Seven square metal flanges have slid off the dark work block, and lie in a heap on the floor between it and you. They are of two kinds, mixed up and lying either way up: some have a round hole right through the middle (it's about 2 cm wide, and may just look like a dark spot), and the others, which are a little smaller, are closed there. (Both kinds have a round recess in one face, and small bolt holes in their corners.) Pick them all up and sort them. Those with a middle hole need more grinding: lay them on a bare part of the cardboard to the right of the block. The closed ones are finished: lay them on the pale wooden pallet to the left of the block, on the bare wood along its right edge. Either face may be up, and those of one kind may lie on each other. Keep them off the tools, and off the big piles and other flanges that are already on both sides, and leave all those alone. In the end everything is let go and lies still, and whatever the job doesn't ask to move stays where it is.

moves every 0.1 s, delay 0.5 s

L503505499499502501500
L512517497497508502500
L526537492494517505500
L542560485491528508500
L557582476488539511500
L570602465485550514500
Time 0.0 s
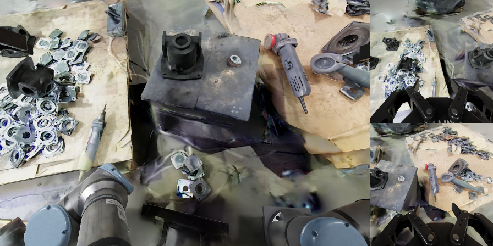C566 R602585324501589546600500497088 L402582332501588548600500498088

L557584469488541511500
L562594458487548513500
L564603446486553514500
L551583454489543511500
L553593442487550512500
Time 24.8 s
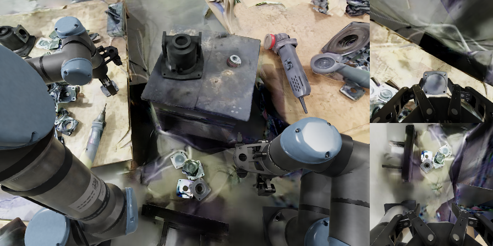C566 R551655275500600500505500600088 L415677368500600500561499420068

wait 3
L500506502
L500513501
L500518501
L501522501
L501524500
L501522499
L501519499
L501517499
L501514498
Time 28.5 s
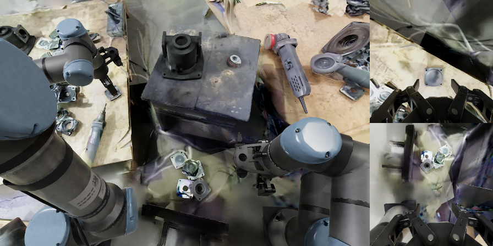C566 R551655275500600500505500600088 L414679369500600500561500421088

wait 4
L502497497
L510489485
L520478467500502500500
L532467444500504500500
L542460422500505500500
L550458402500507500500
L554462386500508500500
L542473408500506500500
L541481402500506500500
L538490400500506500500
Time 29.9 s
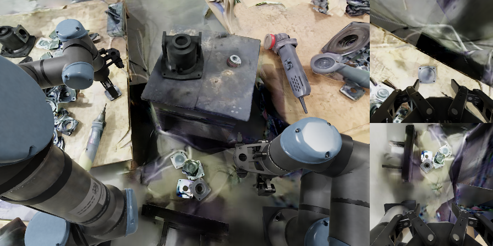C566 R551655275500600500505500600088 L420673360500600500559500419088

L537497395500507500500
L533504398500507500500
L527509411499506500500
L520510432499505500500
L512508455499503500500
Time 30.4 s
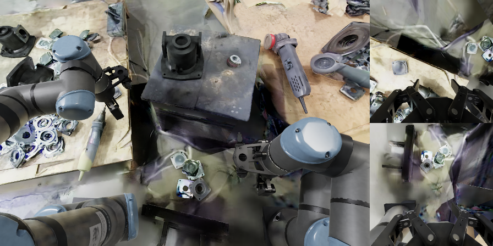C566 R551655275500600500505500600088 L433663330500600500553500415088

L507506474
L503503486
L502502494
L501501497
hold
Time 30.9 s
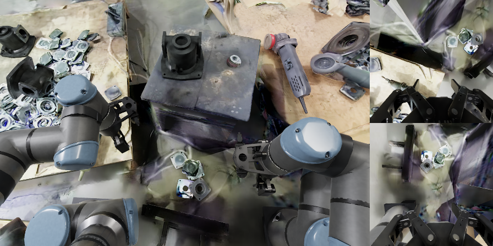C566 R551655275500600500505500600088 L441664303500600500548500412088

hold
hold
L503502501500502500500
L514506506500507500500
L531512511500514500500
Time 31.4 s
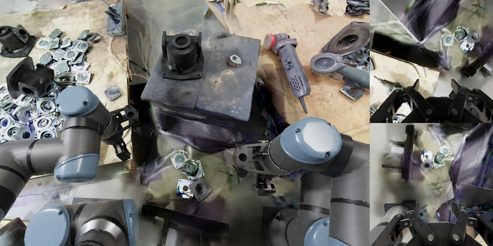C566 R551655275500600500505500600088 L442665300500600500547500412088

L552522516500523500500
L575532517500531500500
L597545511500537500500
L613558500500542500500
L592548495500533500500
L597555482500534500500
L596560469500533500500
L595564458500534500500
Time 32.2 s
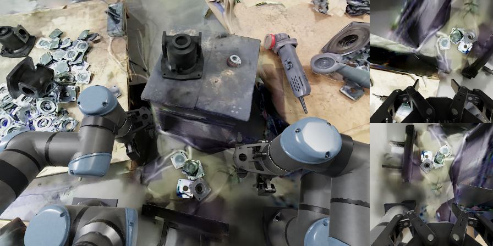C566 R551655275500600500505500600088 L453670303500600500531500405088

L586562453500531500500
L566551458500524500500
L544535469500516500500
L526521481500510500500
L513511490500505500500
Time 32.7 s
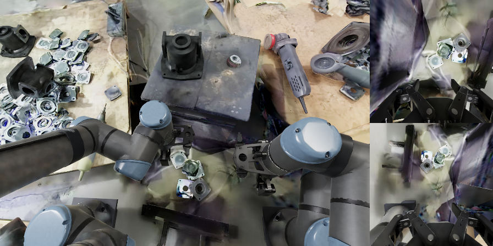C566 R551655275500600500505500600088 L483686300500600499494499400088

L507505496
L503502499
L502501500
hold
hold
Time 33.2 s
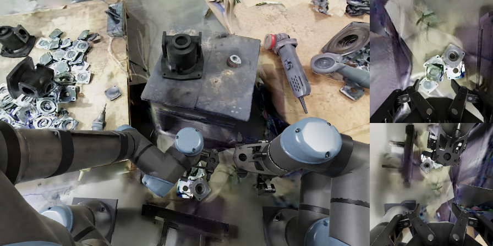C566 R551655275500600500505500600088 L501700288499600499471499404088

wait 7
L500506500
L501512501
L501517501
L501520500
L501521500
L501520500
L500518499
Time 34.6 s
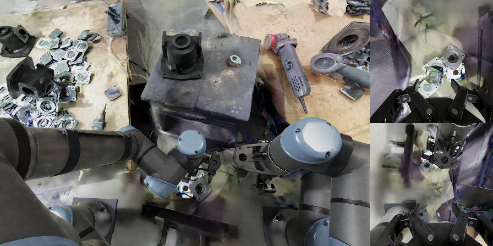C566 R551655275500600500505500600088 L502701288499600499470499405088

L500516499
L499515499
L499511499
L499510499
L499509499
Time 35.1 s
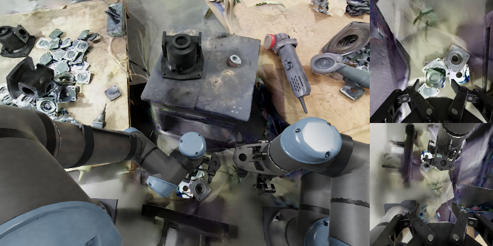C566 R551655275500600500505500600088 L503707288500600500470499405088

L499507499
L499506499
L499504499500500499460
L499503499500500499460
L499502498500500500460
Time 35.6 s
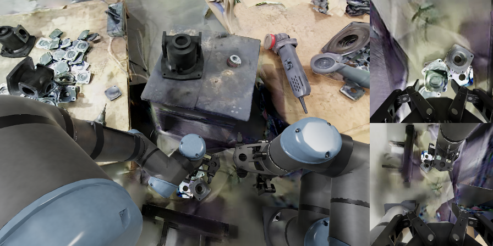C566 R551655275500600500505500600088 L503710289500600500470499405088

L499501499
L499501499500500500472
L499500499500500500476
L499494499500500500476
L499488499500500500476
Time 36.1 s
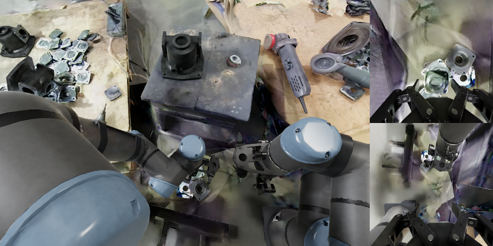C566 R551655275500600500505500600088 L503712288500600500470500405080

L499483499
L499479499
L499483499
L499488499
L499493499
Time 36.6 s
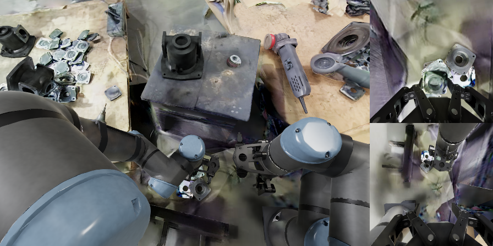C566 R551655275500600500505500600088 L503711288500600500469500405068

L499496499
L499498499
hold
hold
hold
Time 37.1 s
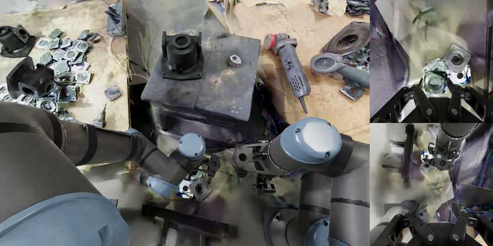C566 R551655275500600500505500600088 L503707288500600500469500405068

hold
hold
hold
L497498503500498500490
L488490509500494500490
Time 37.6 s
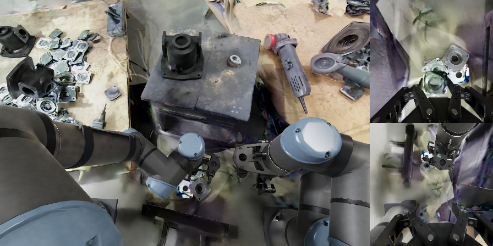C566 R551655275500600500505500600088 L502706288500600500469500405068

L473478518500488500490
L455464527500481500490
L437452532500474500490
L420445532500467500490
L407441526500462500490
L399442517500458500490
L396446506500456500490
L399453494500455500490
L407462485500456500490
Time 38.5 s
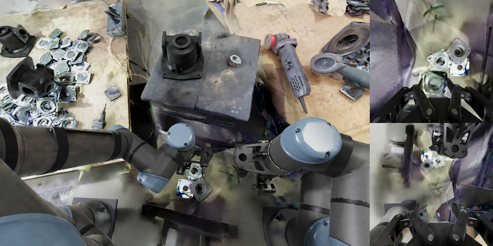C566 R551655275500600500505500600088 L493699294500600500483500401068

L418471478500459500490
L432480475500463500490
L447487476500469500490
L463493480500477500490
L477496487500485500490
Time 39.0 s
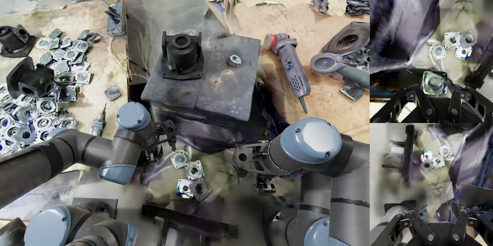C566 R551655275500600500505500600088 L464682300500600500526500403068

L488498492500492500490
L494499496500496500490
L497500497
L499500498
hold
